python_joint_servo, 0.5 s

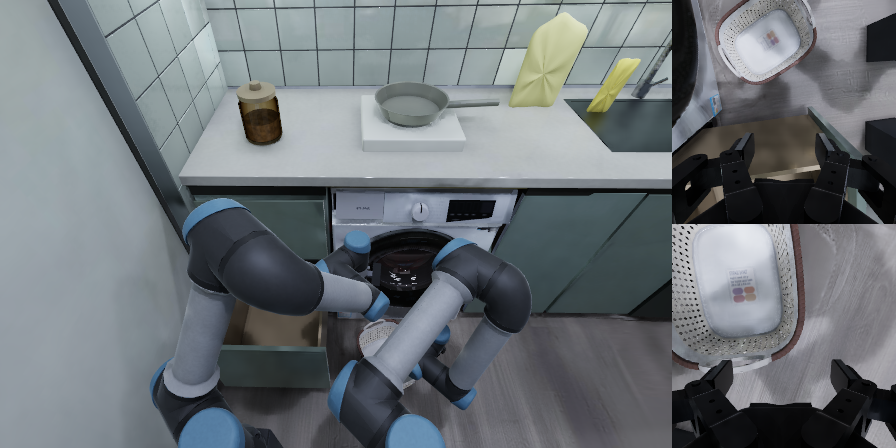R joints -222 -13 122 -202 -87 -61, 393 -361 171, 7 -1 -100, 33 -94 3, 85. L joints -224 -59 113 -139 -93 52, 465 -83 480, -9 2 -100, -99 11 9, 55. Camera -126 -66 1496, 68 4 -73, 4 -100 -2
right.servo_j([-3.875, -0.229, 2.133, -3.534, -1.523, -1.070])
right.gripper.move(0.085)
left.servo_j([-3.916, -1.029, 1.970, -2.432, -1.618, 0.916])
left.gripper.move(0.055)

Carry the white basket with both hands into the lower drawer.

left.servo_j([-3.906, -0.569, 1.700, -2.567, -1.639, 1.569])
